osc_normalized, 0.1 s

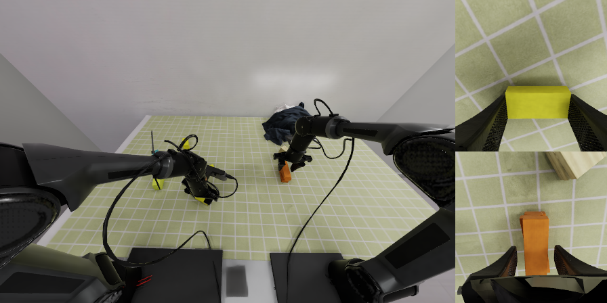R 346 -237 46, 0 0 -100, -10 -99 0, 47. L 226 119 16, 0 0 -100, -45 -89 0, 58. Camera 16 28 504, 68 -1 -73, -1 -100 1

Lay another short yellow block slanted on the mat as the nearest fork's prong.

[0.000, 0.000, 0.000, 0.000, 0.000, 0.000, 0.16, 0.000, 0.000, 0.000, 0.002, -0.004, 0.001, 0.53]
